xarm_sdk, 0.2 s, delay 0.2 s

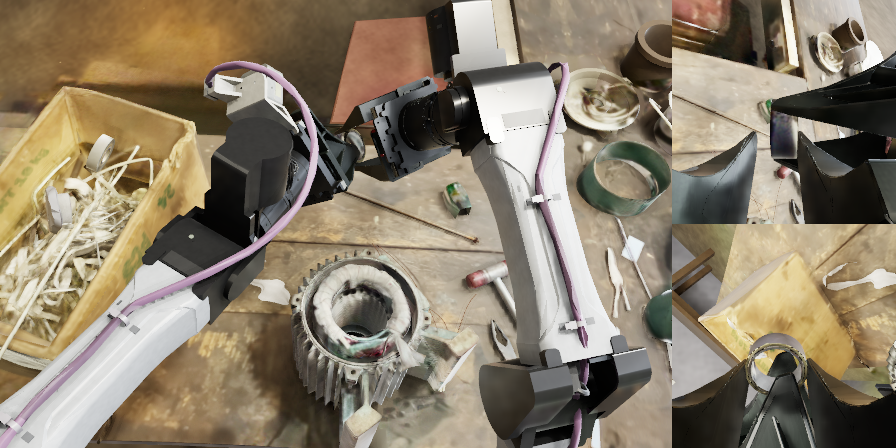R 438 -27 296, 41 46 -79, -69 -40 -60, 43. L 428 -9 294, 88 -37 -28, -12 -77 63, 29. Camera 30 -11 839, 48 0 -88, 4 -100 2
right.set_servo_cartesian([438.3, -26.8, 295.5, -142.7, 8.9, -53.2])
right.set_gripper_position(416)
left.set_servo_cartesian([428.3, -9.3, 293.6, 114.0, -46.1, 49.4])
left.set_gripper_position(288)

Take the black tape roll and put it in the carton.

right.set_servo_cartesian([439.1, -26.9, 293.8, -142.9, 9.1, -53.4])
right.set_gripper_position(0)
left.set_servo_cartesian([429.4, -10.7, 298.8, 113.3, -46.1, 50.2])
left.set_gripper_position(0)
